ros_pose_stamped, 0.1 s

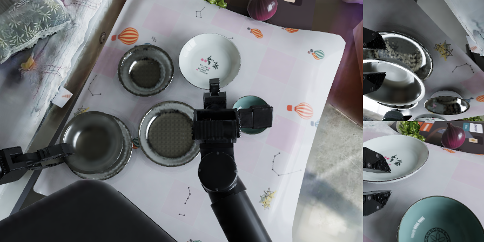R 494 31 57, 65 18 -74, -65 -37 -66, 3. L 167 307 91, 54 -46 -70, 54 -45 71, 7. Camera 167 -12 902, 23 10 -97, 41 -91 0
right_pose: {position: {x: 0.4944, y: 0.0314, z: 0.0567}, orientation: {x: -0.793, y: 0.492, z: -0.242, w: 0.267}}
right_gripper: {position: 0.0034}
left_pose: {position: {x: 0.1672, y: 0.3074, z: 0.0910}, orientation: {x: 0.836, y: 0.389, z: 0.161, w: 0.352}}
left_gripper: {position: 0.0067}

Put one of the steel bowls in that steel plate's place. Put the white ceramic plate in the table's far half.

right_pose: {position: {x: 0.4988, y: 0.0329, z: 0.0607}, orientation: {x: -0.791, y: 0.490, z: -0.247, w: 0.270}}
right_gripper: {position: 0.0000}
left_pose: {position: {x: 0.1681, y: 0.3074, z: 0.0909}, orientation: {x: 0.836, y: 0.390, z: 0.161, w: 0.352}}
left_gripper: {position: 0.0000}
